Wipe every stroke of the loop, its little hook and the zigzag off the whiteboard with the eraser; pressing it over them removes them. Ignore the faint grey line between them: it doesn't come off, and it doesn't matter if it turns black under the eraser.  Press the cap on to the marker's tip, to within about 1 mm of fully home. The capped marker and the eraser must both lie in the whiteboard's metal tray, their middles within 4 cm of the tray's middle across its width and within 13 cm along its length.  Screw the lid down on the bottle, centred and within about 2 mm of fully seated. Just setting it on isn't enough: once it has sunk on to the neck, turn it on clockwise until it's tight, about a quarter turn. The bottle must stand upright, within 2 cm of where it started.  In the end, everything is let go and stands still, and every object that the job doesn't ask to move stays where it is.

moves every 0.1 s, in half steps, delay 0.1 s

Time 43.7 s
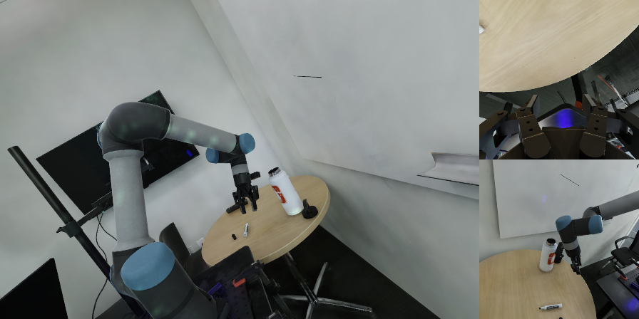C510 R456597483474586456582496443056

R501502504
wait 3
R500502508
R498506532496494501500
R494516566495486503500
R485528605491476506500
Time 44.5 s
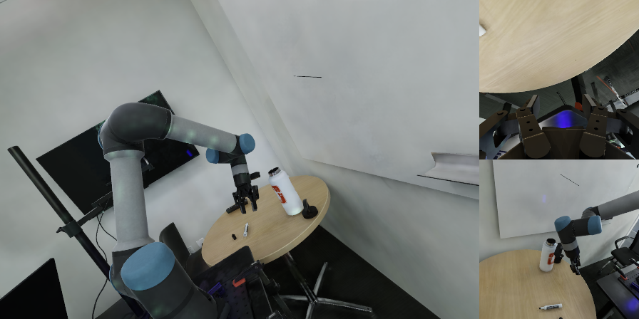C510 R456597485475586456583496444056

R472542641490468509500
R455556666488460511500
R435570682486456512500
R416582682485452512500
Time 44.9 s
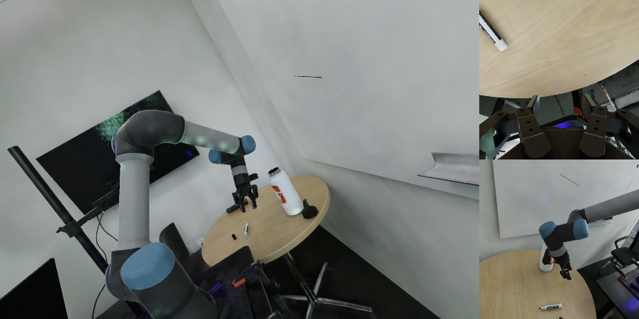C510 R454602501478584450589496455056

R401588672485454512500
R396588650484456510500
R403580622486464510500
R421562586489472507500
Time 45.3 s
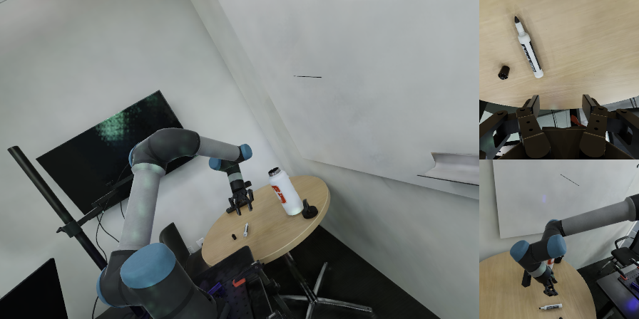C510 R443612522485579441596499473056

R445542553493482504500
R468524529497490503500
R483512513498494500500
R493506504
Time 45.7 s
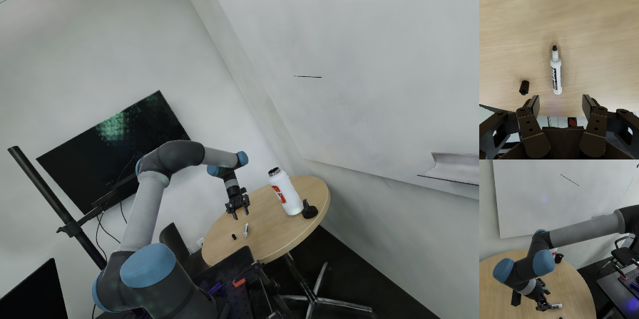C510 R436618531489577437598500482056

R496502501
hold
hold
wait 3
R499510496500500500486
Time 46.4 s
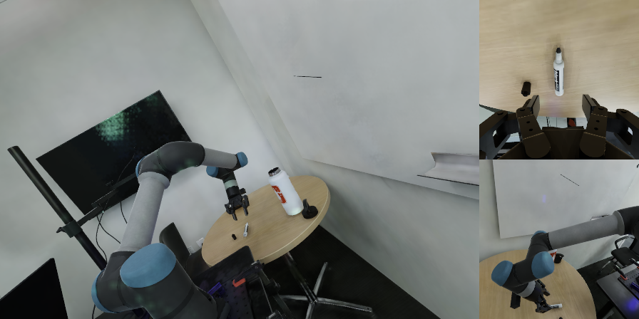C510 R435618531490577437599500483056

R499520494500500500486
R498528490500500500486
R497532488
R497534488
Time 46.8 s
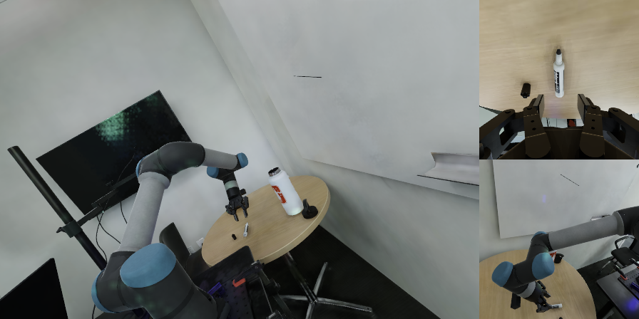C510 R435620531490577437599500483043

R497532488
R498530490
R498528490
R498526490
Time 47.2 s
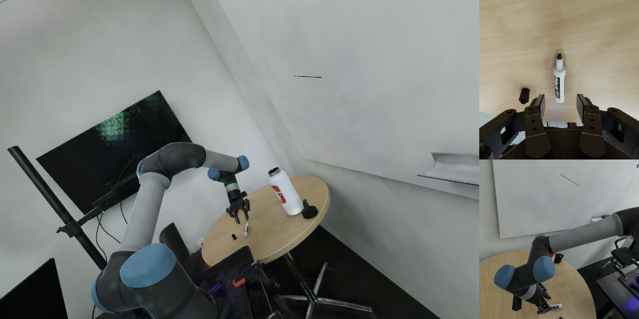C510 R434623530490577437599500483042

R498524492
R498522492
R498520492
R498518492
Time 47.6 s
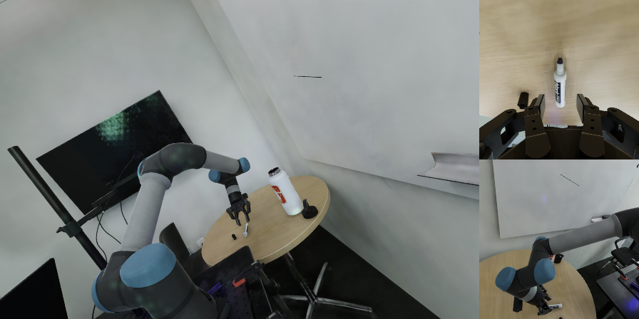C510 R434626529490577437599500483042

R498516492
R499514494
R499514494
R499512494
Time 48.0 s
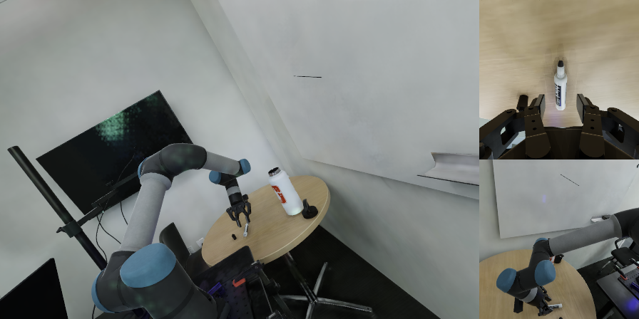C510 R434628528490577437599500483042

R501510496
R501510496
R501510496
R500510494
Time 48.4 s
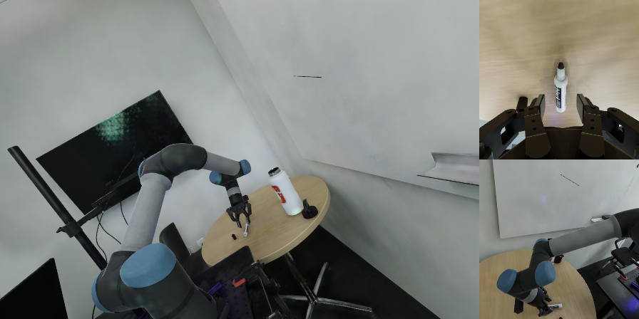C510 R434628528490577437599500483042

R499510494
R499510494
R500512494
R501510496
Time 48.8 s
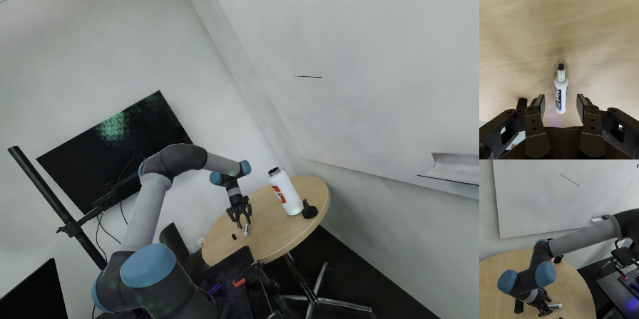C510 R434629528490577437599500484042

R501510496
R500510494
R500510494
R501508496
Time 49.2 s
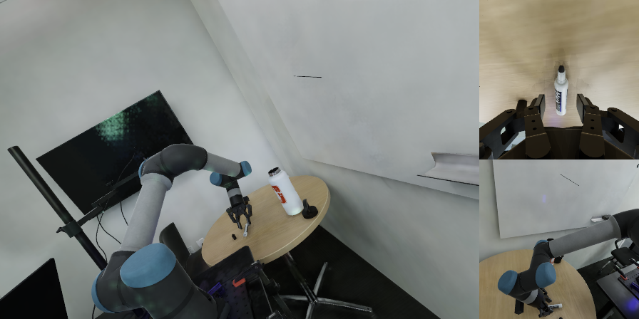C510 R434630527490577437599500484042

R501506496
R501504496
R501504498
R501504498498500500460
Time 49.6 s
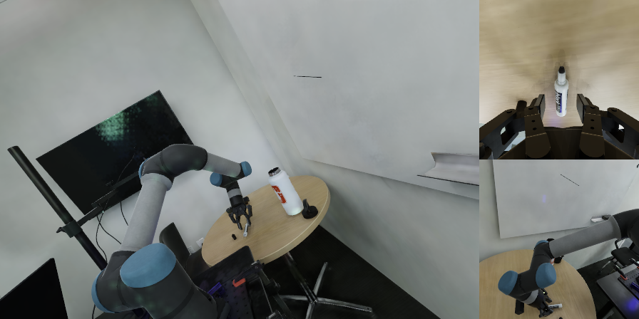C510 R433631527490577437599500484042

R501502498498500500460
R501502498500500500460
hold
R502500501500500500472
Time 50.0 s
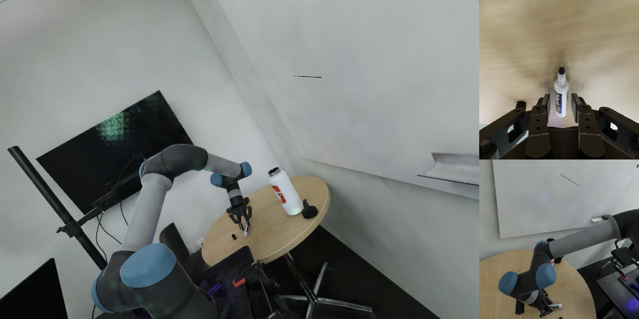C510 R433631527490576436599500484022

R500498502500500500484
R500498502500500500484
R500498502500500500484
hold
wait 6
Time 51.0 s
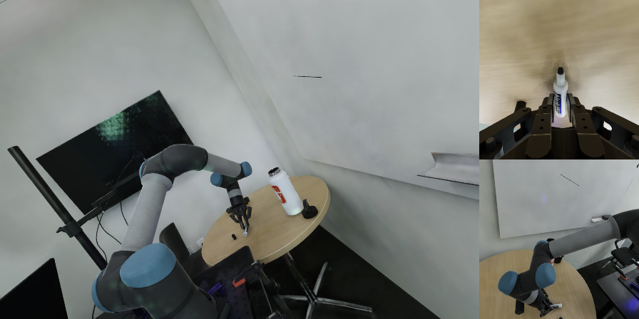C510 R434631527490576436599500484016

hold
R500484500513506493490
R500468500525510485490
R499452502536516479490
R499440502543520473490
R494440501546522472490
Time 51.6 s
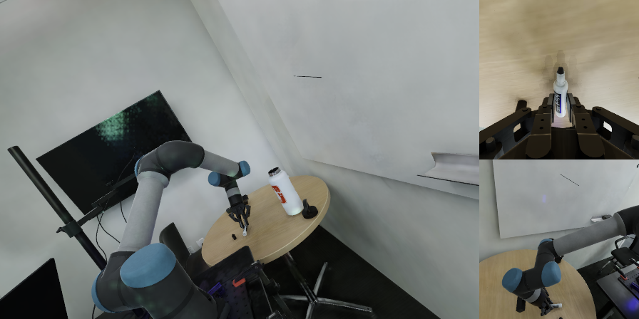C510 R434629527492582443598496480016

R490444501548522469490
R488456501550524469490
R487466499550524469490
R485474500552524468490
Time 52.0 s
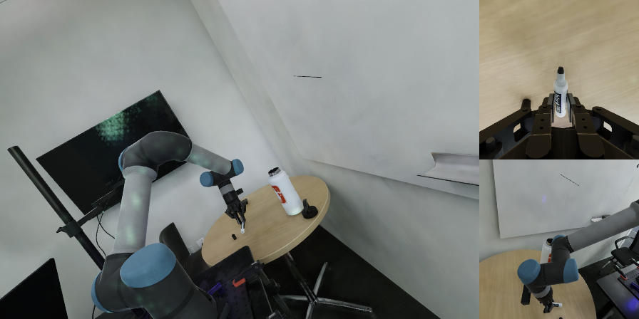C510 R433623527498592461595489470013

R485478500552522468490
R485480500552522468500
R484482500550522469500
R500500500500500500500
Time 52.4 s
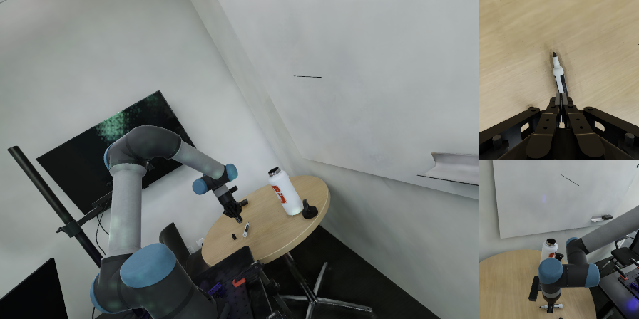C510 R432621528508598480589484458001

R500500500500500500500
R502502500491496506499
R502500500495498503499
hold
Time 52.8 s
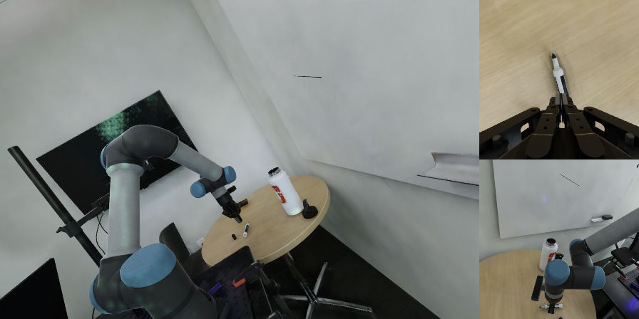C510 R432620528510598483588484456001

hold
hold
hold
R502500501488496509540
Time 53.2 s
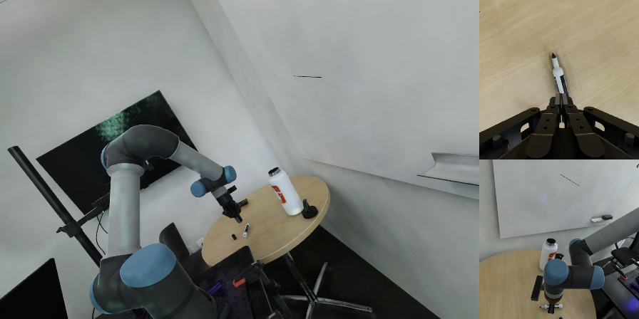C510 R432620528509598483588484456001

R505500503477492516540
R505500503477492516540
R505502505474490519540
R505502505472490519530
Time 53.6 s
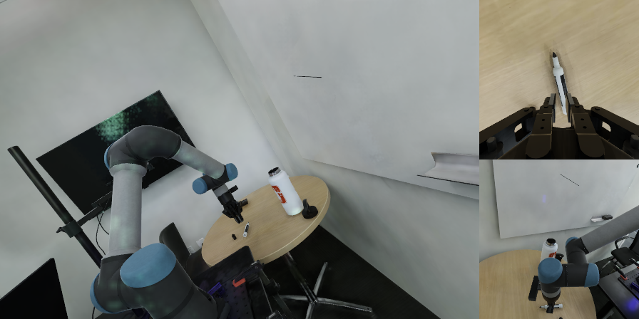C510 R432620528505597476590485459021

R505502505472490519515
R505500505472490519500
R505500505472490519500
R505500503474492519500
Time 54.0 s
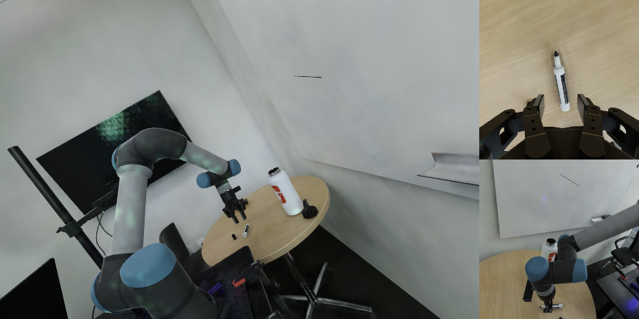C510 R433621528499594465593488465044

R505500503476492519500
R505500503477492516500
R505500503477492516500
R505500503477492516500
